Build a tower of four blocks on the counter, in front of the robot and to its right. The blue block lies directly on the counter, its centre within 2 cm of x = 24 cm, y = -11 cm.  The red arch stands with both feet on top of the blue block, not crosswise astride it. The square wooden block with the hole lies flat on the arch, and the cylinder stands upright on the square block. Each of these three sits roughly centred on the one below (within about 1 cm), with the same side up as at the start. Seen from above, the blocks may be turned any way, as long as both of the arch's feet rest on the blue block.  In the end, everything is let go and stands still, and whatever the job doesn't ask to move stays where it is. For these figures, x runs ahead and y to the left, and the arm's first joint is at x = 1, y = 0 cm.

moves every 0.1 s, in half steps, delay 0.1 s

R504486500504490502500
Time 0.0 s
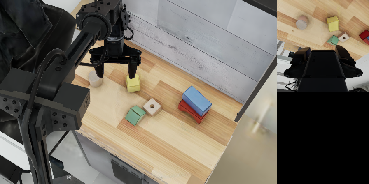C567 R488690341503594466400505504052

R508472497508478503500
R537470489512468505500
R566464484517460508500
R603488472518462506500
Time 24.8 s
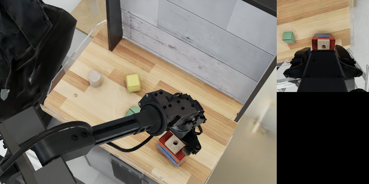C567 R516692307500600498430501571051

R412506580500474500500
R401518589500470500500
R399522593500466500500
R397524593500466500500
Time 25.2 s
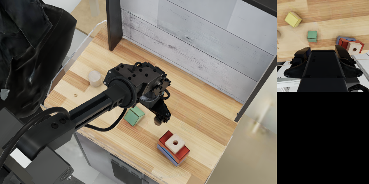C567 R500692323501600499420501560051

R397528593500466500500
R399530593500466500500
R416532576500468500500
R432536560500468500500
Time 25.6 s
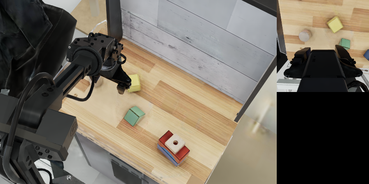C567 R481698340501600499409501542051

R458532536498476500500
R478526518498480500500
R491512507500488500500
R497502506
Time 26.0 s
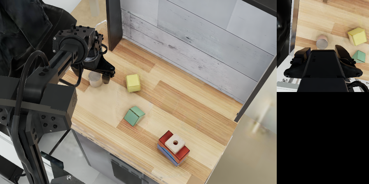C567 R474704346501600498404501528051

R498498504
R498498504
R498498504
R500498504
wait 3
R500510500
R502524500
R500532498
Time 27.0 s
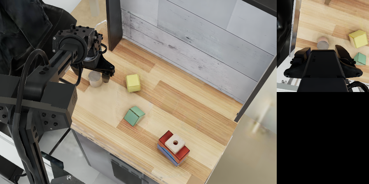C567 R474705348501600499404501527051

R501536494
R499528494
R499520494
R501510494498500500466
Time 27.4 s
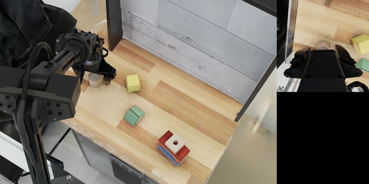C567 R474710348501600500404501527051

R499506494498500500466
R498502496500500500479
R498502496498500500490
R498502496498500500490
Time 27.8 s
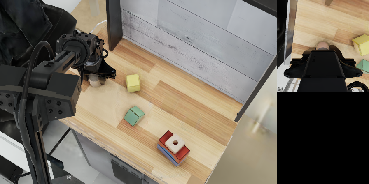C567 R474711348502600500404502526028

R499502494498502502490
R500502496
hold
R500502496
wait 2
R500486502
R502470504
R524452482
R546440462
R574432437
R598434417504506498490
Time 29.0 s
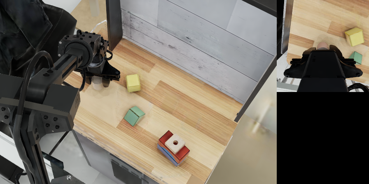C567 R481703341501600497402502522028

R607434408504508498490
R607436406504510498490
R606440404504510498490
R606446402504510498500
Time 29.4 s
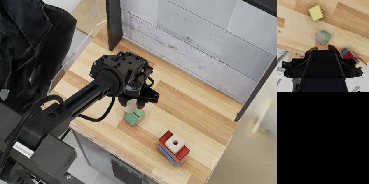C567 R498693324501600498402501521019

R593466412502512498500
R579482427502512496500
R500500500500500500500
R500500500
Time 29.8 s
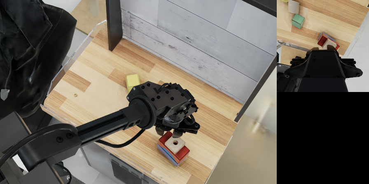C567 R513689309501600498403502525017

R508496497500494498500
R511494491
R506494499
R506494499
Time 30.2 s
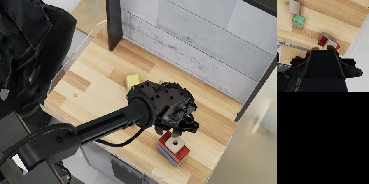C567 R513689310501600498403502522017

R504494500
R501486508504504496527
R493482515506506497527
R478500540510510497516
R464518561513512495500
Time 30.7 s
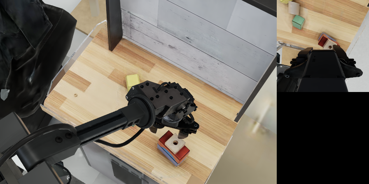C567 R512688311501600499404502527042

R450542586515508493500
R437560594513506495500
R440562581510506499500
R450556566510504499500
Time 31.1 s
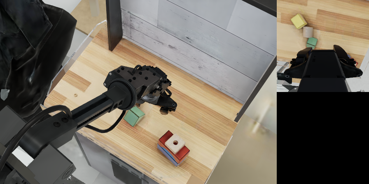C567 R504695327508599510407504537044

R468540539508506499500
R480530520506504501500
R491516509
R496506504
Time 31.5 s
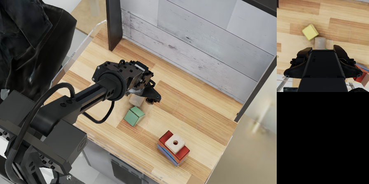C567 R499702334510598515408503540044

R498502504
R498502502
R496502504
R498502504
hold
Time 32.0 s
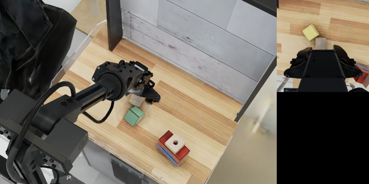C567 R499703334509598515409502540044

hold
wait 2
R496510502
R494522501498500500500
R494532499
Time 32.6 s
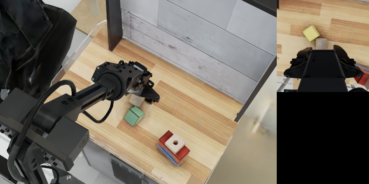C567 R498704335510598516409502541044

R498534500
R498530498
R498526498
R500518498
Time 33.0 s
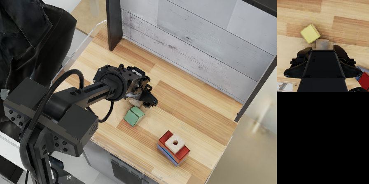C567 R498710335510598515409502541044

R500514498
R500506500500498500473
R500502500500498500473
R502500500500498500484
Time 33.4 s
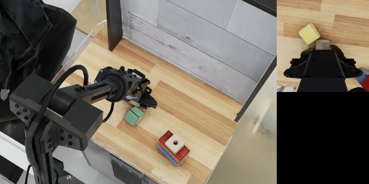C567 R498713335509598515409502542030

R500500498500498500490
R500500500500500500490
R500500500500500500490
hold
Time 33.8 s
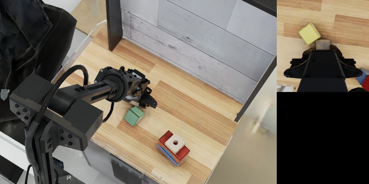C567 R498713335509598515409502541027

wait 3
R498486500
R498472498
R483460492
R469454489500502498490
R445464483500504498490
R426476477500504498490
